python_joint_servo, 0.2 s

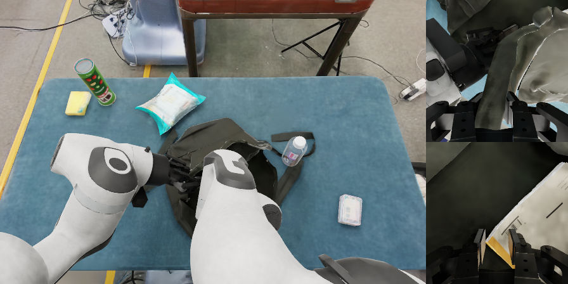R joints 68 21 -31 -143 142 169 95, 390 -42 31, 38 24 -89, 76 47 45, 26. L joints -12 -11 -1 -152 -68 131 -133, 392 34 209, 3 -72 -69, 79 44 -42, 12. Camera 207 -12 867, 40 0 -92, -3 -100 -1
right.servo_j([1.195, 0.375, -0.544, -2.497, 2.473, 2.951, 1.650])
right.gripper.move(0.026)
left.servo_j([-0.204, -0.185, -0.015, -2.660, -1.188, 2.285, -2.329])
left.gripper.move(0.012)

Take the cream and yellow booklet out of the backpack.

right.servo_j([1.276, 0.371, -0.648, -2.544, 2.616, 2.852, 1.486])
left.gripper.move(0.000)
